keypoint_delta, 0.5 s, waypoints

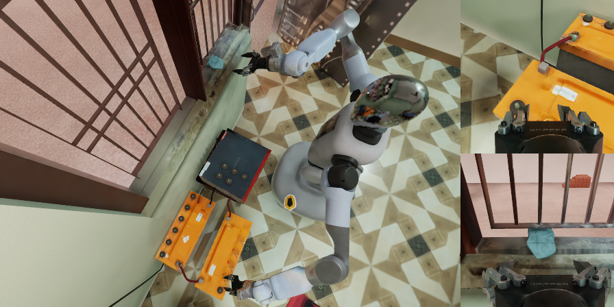R 33 874 738, -80 46 39, 44 0 90, 95. L -35 1385 -310, -63 77 -4, -9 -2 100, 48. Camera 1846, 0 95 31, 100 0 0

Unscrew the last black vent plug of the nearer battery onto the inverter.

R500500500498500496502499504 L494547449496500498500497490
